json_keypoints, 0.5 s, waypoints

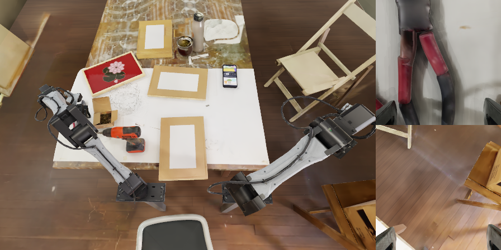R 135 -446 304, 33 -54 -78, -76 -64 11, 78. L 364 577 35, 21 -2 -98, 10 -99 4, 75. Camera -148 2 933, 46 3 -89, 2 -100 -2
{"right": {"points": [95.0, -381.7, 396.9, 172.5, -414.5, 298.2, 97.7, -477.3, 309.3]}, "left": {"points": [338.7, 579.8, 152.3, 369.1, 529.8, 37.2, 359.2, 624.6, 32.9]}}

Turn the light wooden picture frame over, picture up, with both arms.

{"right": {"points": [94.9, -381.9, 396.7, 172.7, -414.5, 298.2, 97.8, -477.5, 309.1]}, "left": {"points": [330.8, 537.4, 235.0, 367.4, 505.8, 113.3, 356.3, 609.1, 128.4]}}
